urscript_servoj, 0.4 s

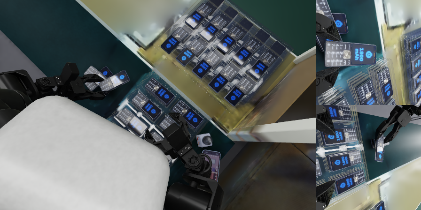R joints 12 -33 33 -151 20 59 58, 231 13 175, 13 72 -68, 98 -18 0, 92. L joints 71 28 20 -137 26 20 -12, 191 286 75, 64 -30 -71, -33 -94 10, 55. Camera 183 -34 891, 13 12 -99, 69 -73 0
servoj([0.2045, -0.5720, 0.5679, -2.6304, 0.3536, 1.0250, 1.0121]) # right
rq_move(0) # right
servoj([1.2445, 0.4897, 0.3526, -2.3922, 0.4586, 0.3538, -0.2107]) # left
rq_move(102) # left

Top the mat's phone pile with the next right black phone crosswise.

servoj([1.3983, 0.3738, 0.4214, -2.3590, 0.4981, 0.2726, -0.0773]) # left
rq_move(144) # left
